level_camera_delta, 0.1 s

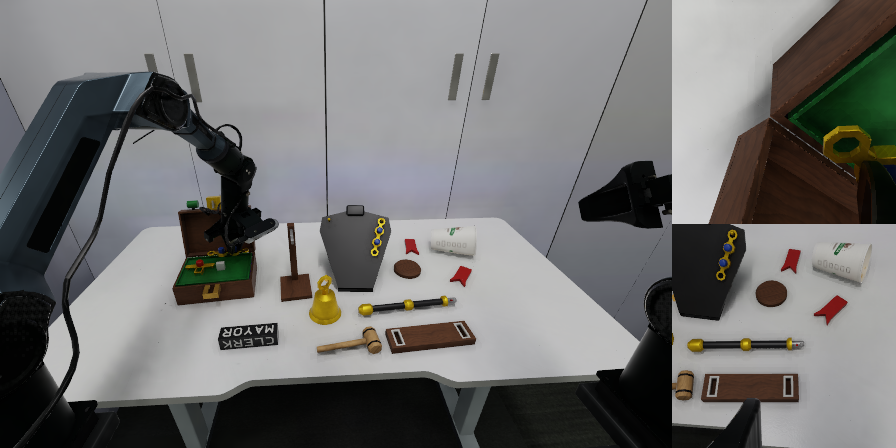R 309 137 291, -14 62 77, 99 0 17, 100. L -247 416 642, -21 96 17, -59 1 -80, 13. Camera 505, 0 48 88, 100 0 0

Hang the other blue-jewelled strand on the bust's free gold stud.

R500500500500500500500 L520430496505484492487
